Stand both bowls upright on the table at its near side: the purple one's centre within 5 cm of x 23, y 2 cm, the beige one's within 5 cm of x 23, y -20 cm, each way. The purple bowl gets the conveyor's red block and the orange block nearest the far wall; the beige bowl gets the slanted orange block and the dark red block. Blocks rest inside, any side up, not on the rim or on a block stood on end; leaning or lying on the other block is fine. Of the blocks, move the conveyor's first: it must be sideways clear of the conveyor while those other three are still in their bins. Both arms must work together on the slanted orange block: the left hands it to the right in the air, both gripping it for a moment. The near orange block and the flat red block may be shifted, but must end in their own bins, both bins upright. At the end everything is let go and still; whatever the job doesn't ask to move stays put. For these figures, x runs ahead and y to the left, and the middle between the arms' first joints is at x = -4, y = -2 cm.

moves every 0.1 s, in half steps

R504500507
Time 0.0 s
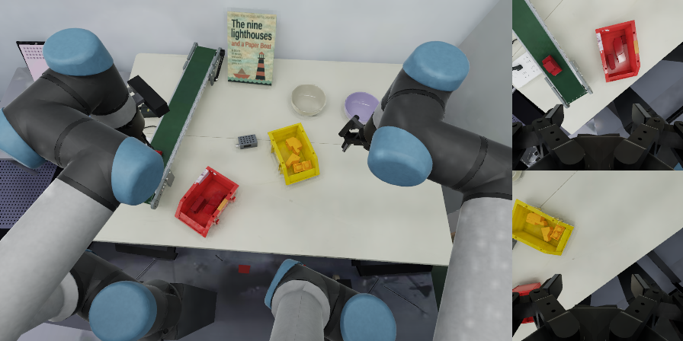C566 R567651323499600500573501431085 L445652327499600496569497428085

R512498528500494503500
R527500559500488503500
R542502589500482506500
R557512617499478507500
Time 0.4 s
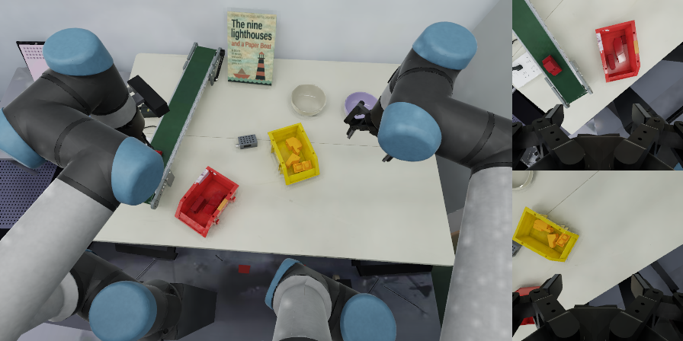C566 R572651335497600500578502438085 L445652327499600496569497428085

R572524639502472510500
R583542657502468510500
R593562667503466511500
R600586674502464513500
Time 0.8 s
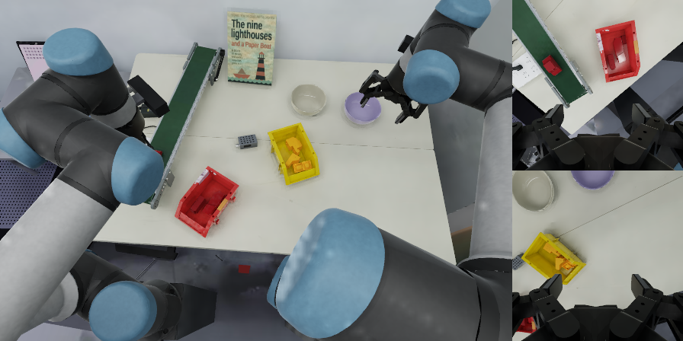C566 R588659364490600500589509455085 L445652327499600496569497428085

R604610672505464513500
R604630664505464513500
R598644650506466511500
R592652633506468511500
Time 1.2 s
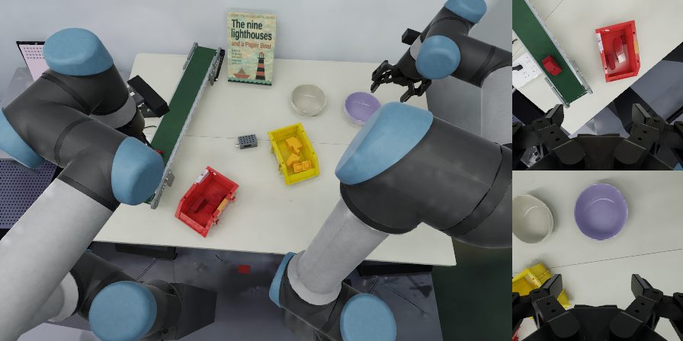C566 R606682394483599501596516476085 L445652327499600496569497428085

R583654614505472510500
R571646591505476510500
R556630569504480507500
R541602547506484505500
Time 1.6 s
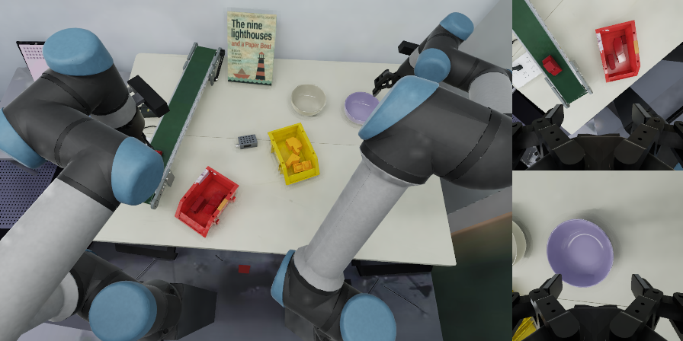C566 R618707411478598501597522492085 L445652327499600496569497428085

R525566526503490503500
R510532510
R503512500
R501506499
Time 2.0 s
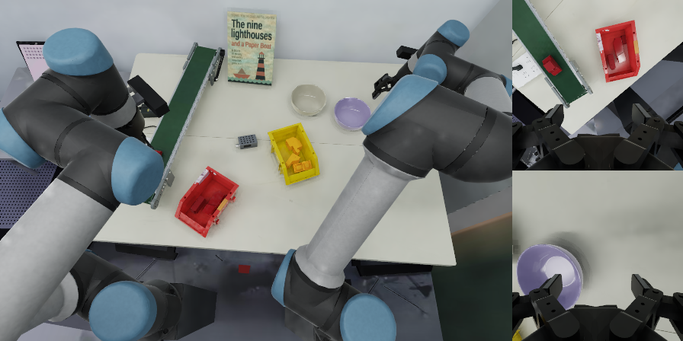C566 R620712413477597502597523495085 L445652327499600496569497428085

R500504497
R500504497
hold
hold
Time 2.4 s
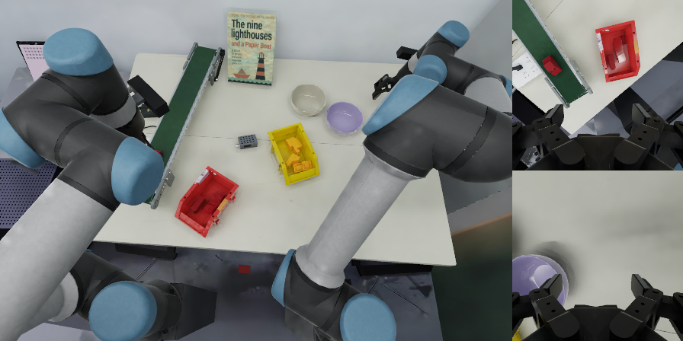C566 R621713413477597501597523495085 L445652327499600496569497428085

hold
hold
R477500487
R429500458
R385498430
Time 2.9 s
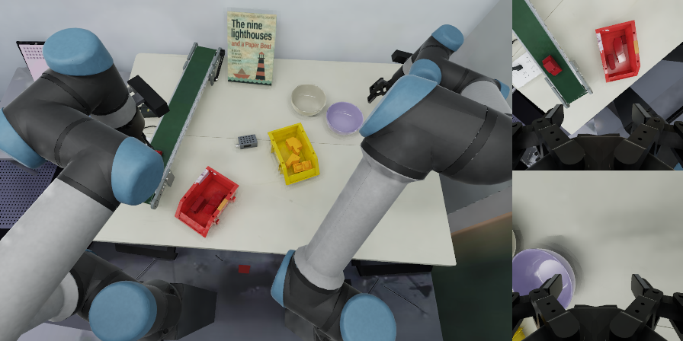C566 R613714408477597501597523495085 L445652327499600496569497428085

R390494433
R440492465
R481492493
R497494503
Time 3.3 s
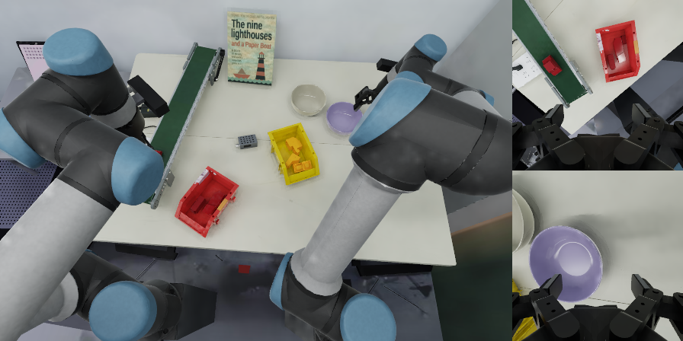C566 R603713401477597501597523495085 L445652327499600496569497428085

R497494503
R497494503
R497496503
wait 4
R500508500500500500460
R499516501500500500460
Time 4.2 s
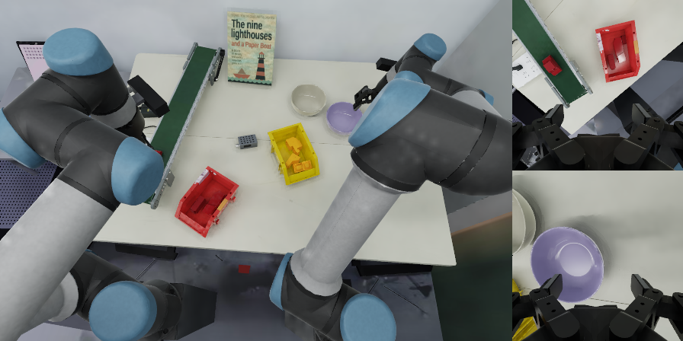C566 R603714402477597501597523495077 L445652327499600496569497428085

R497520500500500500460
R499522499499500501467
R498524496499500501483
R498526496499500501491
